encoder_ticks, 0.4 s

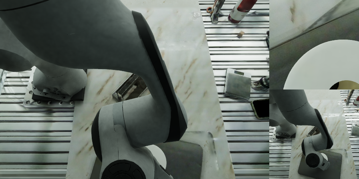R joints -4 10 -41 -148 37 149 -84, 294 -304 138, 12 16 -98, 77 -63 -1, 44. Camera 279 -318 709, -1 38 -92, 100 0 -1
2003,2165,1577,359,2468,3744,1096,44

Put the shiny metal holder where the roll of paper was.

2036,1973,1582,218,2042,3814,1523,44
